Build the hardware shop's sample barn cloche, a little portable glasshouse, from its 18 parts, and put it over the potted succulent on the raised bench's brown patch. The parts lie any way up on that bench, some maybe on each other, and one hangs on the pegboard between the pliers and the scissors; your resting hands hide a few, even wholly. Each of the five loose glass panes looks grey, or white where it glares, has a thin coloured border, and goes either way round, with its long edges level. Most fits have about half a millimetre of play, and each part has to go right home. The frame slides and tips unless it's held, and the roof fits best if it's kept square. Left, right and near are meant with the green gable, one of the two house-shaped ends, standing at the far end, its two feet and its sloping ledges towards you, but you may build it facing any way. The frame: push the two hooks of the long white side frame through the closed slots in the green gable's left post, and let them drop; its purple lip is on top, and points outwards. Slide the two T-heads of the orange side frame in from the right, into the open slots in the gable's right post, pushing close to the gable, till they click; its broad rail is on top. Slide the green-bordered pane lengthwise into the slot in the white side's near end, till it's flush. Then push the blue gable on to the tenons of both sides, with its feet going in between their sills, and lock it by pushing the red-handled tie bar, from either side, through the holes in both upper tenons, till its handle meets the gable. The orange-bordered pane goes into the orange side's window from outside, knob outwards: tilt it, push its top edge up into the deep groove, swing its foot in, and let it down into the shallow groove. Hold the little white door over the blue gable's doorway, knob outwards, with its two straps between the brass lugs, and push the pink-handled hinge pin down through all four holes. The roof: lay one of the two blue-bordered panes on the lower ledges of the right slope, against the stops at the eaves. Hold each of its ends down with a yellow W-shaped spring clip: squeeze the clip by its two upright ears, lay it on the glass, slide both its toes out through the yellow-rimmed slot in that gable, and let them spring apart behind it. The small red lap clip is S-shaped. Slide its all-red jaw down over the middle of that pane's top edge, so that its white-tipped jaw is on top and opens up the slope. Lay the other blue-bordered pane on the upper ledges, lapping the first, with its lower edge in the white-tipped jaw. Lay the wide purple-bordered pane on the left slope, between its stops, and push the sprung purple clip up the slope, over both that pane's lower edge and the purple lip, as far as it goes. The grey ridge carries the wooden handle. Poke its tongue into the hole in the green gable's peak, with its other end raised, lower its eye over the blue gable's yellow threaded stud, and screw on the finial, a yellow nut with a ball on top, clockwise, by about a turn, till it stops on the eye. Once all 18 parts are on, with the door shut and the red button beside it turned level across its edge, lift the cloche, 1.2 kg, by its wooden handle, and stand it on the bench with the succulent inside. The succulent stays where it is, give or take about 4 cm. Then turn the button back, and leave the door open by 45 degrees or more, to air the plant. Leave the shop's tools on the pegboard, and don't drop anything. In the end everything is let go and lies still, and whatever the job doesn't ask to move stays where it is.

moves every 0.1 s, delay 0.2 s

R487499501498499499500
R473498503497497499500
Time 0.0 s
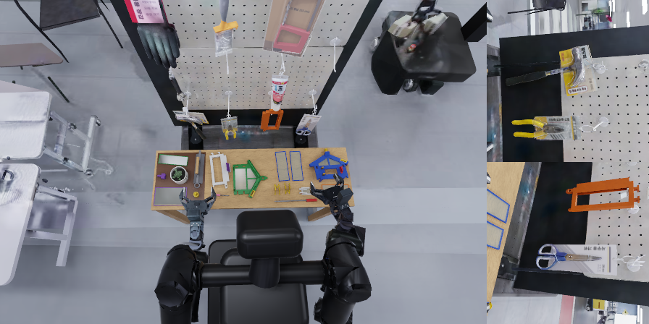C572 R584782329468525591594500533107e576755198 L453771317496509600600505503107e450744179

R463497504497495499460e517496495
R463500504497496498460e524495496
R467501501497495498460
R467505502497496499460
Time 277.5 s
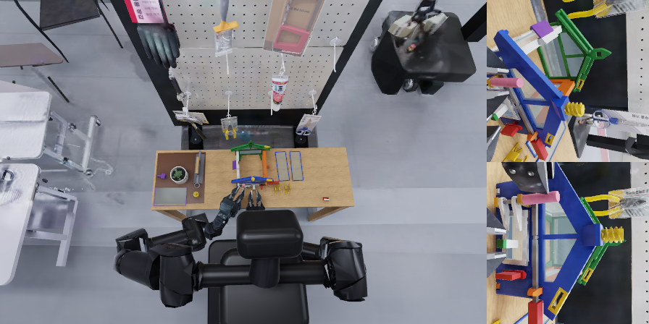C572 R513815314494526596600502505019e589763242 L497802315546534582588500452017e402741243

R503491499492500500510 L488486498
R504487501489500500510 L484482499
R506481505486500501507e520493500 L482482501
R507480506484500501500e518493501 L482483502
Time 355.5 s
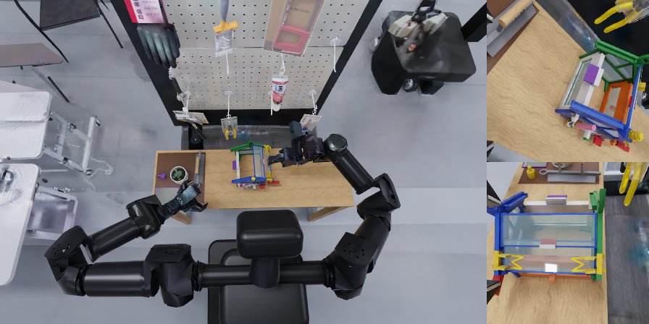C572 R534778339450587496586550506075e613728285 L451793311546576546556516418106e381696237

L466507505494510513500
L466509504494510513500
L467511504494510513500
L468512503494510513500
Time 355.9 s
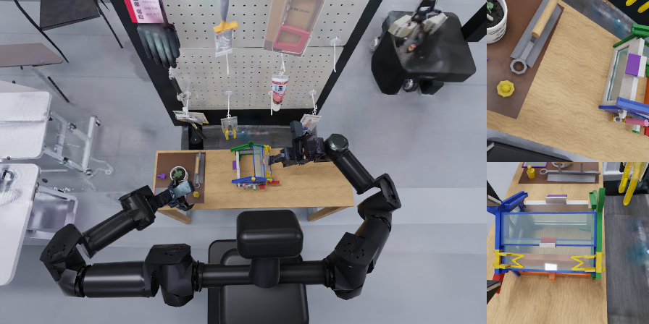C572 R534778339450586496586550507075e613728285 L436797311536588530538516409106e381696237

L468513503494510513500
L482508503496505507500
L482510503496505507500
L474516502495509511500
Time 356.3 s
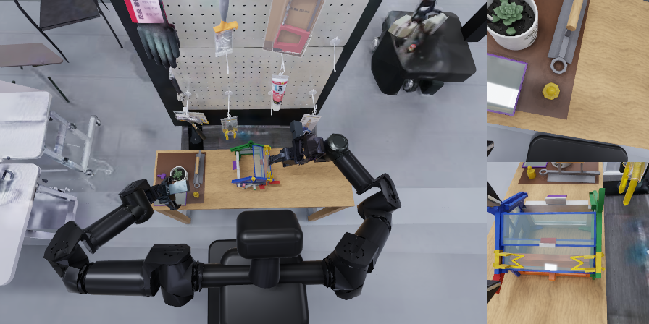C572 R534778339450586496586550507075e613728285 L425802311524595518524512404106e382699240

L481512501496505507500
L481513500496505507500
L476517502495508510500
L482515500496506507500
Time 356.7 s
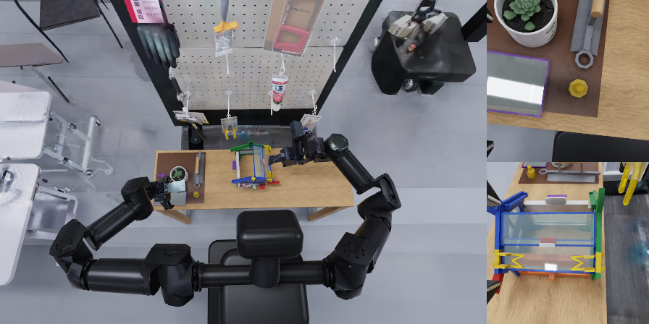C572 R534778339450586496586550507075e613728285 L415807311513599509512508401106e382703242

L486511501497504505500
L485511501497504506500
L492507501498503504500e503511500
L495508500498502502500e502510500
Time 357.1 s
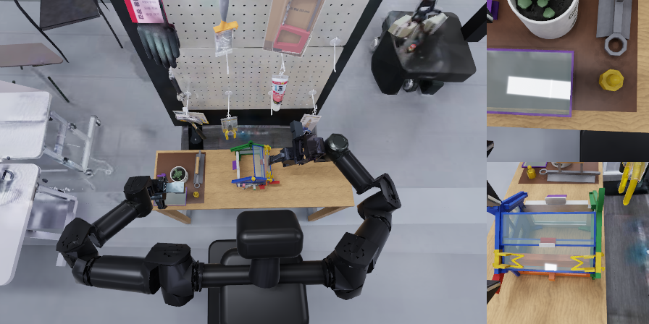C572 R534778339450586496586550507075e613728285 L408813311503600502503502400106e384707244

L496511500499502501500
L496509499
L499507500
L500508500
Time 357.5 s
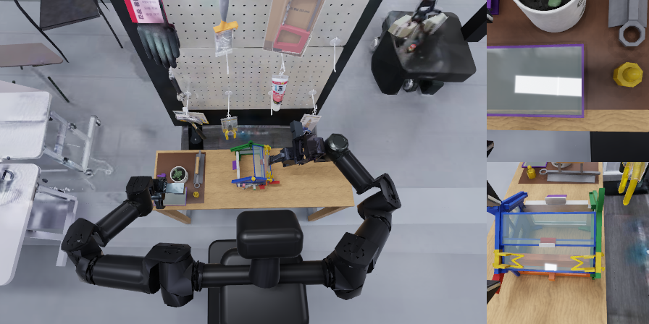C572 R534778339450586496586550507075e613728285 L406816311501600501501501400106e384710245

L501509499499500501500
L500508499
L500508499
L499507500
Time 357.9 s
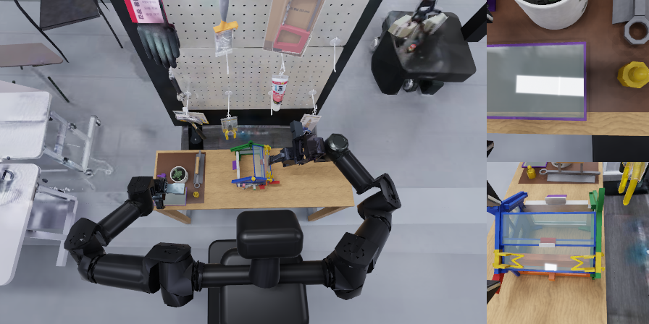C572 R534778339450586496586550507075e613728285 L405819311500600500501500400106e385712245

L501505499
L501502499
hold
hold
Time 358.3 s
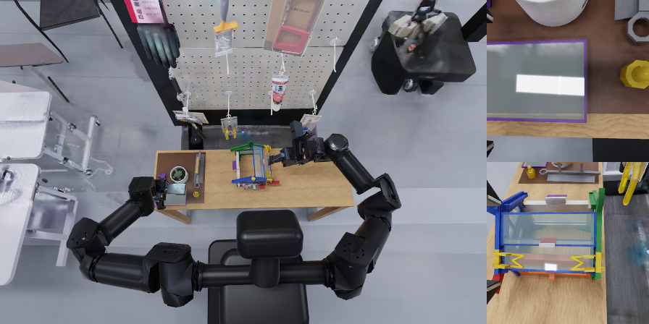C572 R534778339450586496586550507075e613728285 L405820311500600500501500400106e386713246

L501507500
L501512500
L501511499
L500509500
L500508500
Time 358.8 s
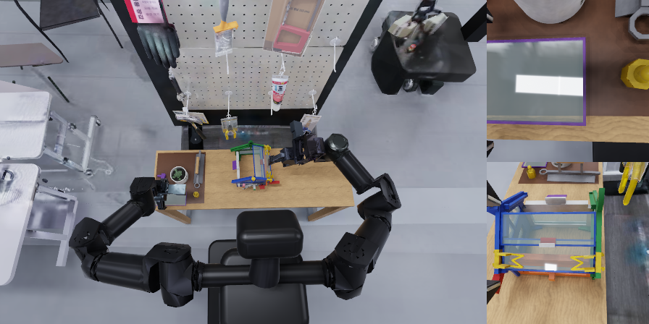C572 R534778339450586496586550507075e613728285 L406823311500600500501500400106e386715247

L500507499
L500507499
L501508500
L501508500
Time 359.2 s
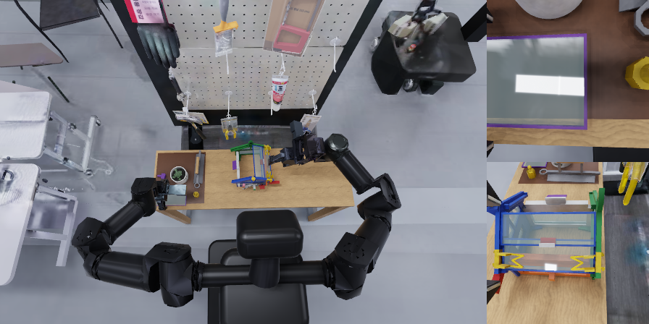C572 R534778339450586496586550507075e613728285 L405826311500600500501500400106e387717247

L500505500
L500502499
L500501499500500499460
L501501499500500499460
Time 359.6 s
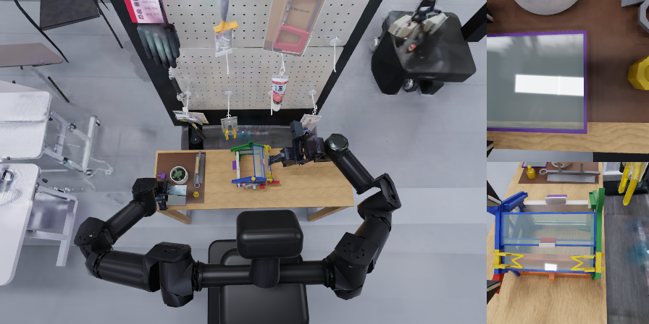C572 R534778339450586496586550507075e613728285 L405828311500600500501500400106e388718248

L499500500500500500460
L499500500500500501460
L499500500500500501460
L499500500500500500460
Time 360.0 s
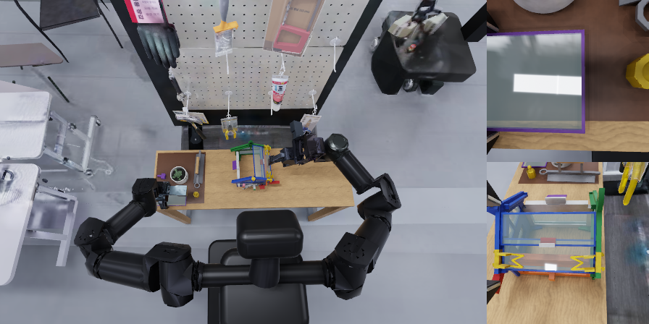C572 R534778339450586496586550507075e613728285 L406828311500600500501500400092e388718248

hold
hold
hold
hold
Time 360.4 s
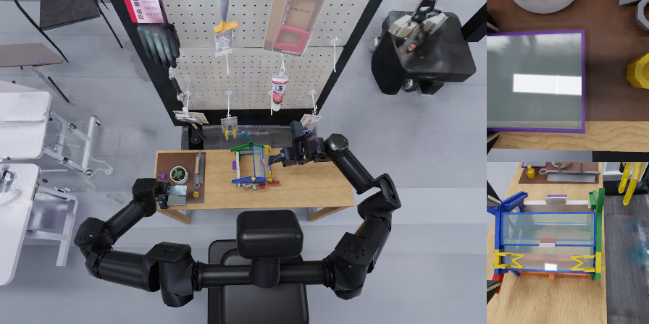C572 R534778339450586496586550507075e613728285 L406828311501600500500500400092e387716247

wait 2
L499487500
L500474500
L506464505501502499490
L511460507502504499490
L514452508503506499490
L518446509503508498490
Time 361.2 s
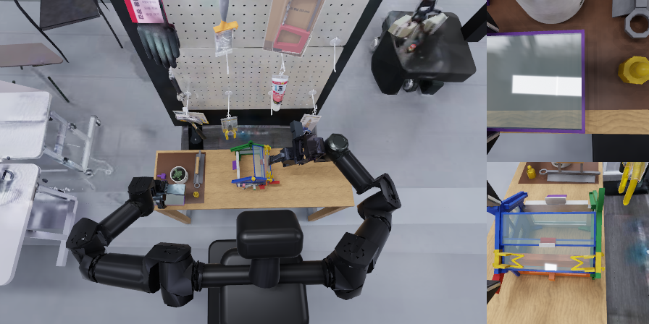C572 R534778339450586496586550507075e613728285 L406816311500600500499500400092e385710245

L526451513504511496490
L532458515505514496490
L534472514505515496490
L534482515506515496490
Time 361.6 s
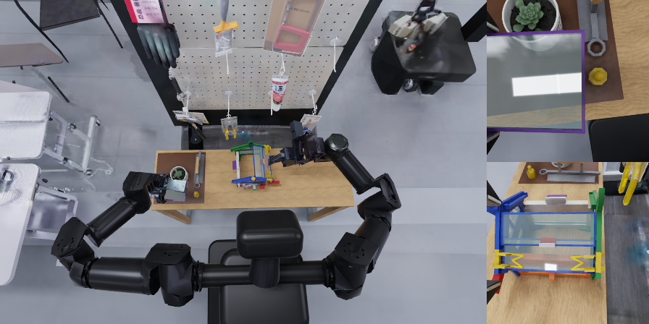C572 R534778339450586496586550507075e613728285 L415797315504600504484505401092e383703243

L526490510504511497490
L527492511504511497490
L532494514504514496490
L525496511503511497490
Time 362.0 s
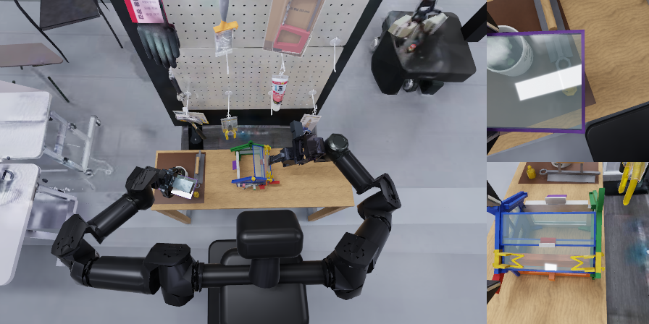C572 R534778339450586496586550507075e613728285 L427792320510599509466512407092e383704245

L523495512504510497490
L531495513505514496490
L525496511504511497490
L524497511504510497490e507516508
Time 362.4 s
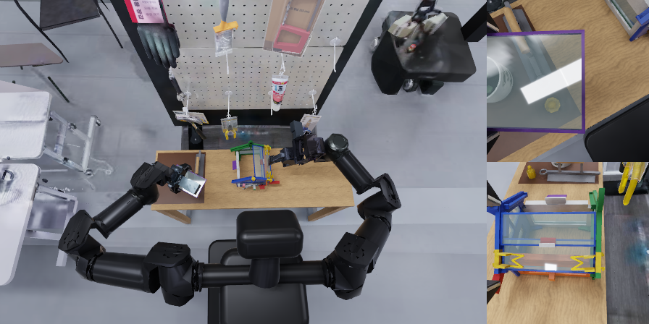C572 R534778339450586496586550507075e613728285 L439790326517598513449520416092e386710249

L530497513505513497490e510520511
L525498509503510497490
L524498510503511497490
L530497515505514496490
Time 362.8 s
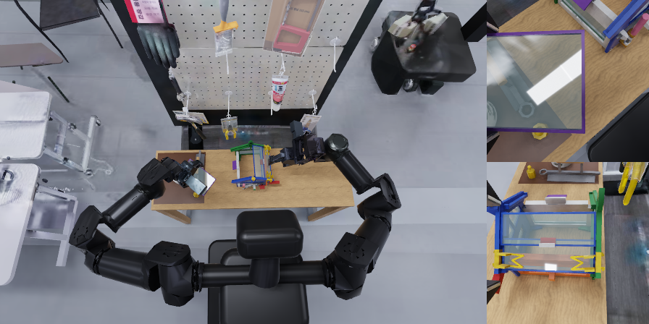C572 R534778339450586496586550507075e613728285 L449790330523596514437526427092e389715254

L524498511503510497490
L523500511503510498490
L530500513505514497490
L525500510504510497490
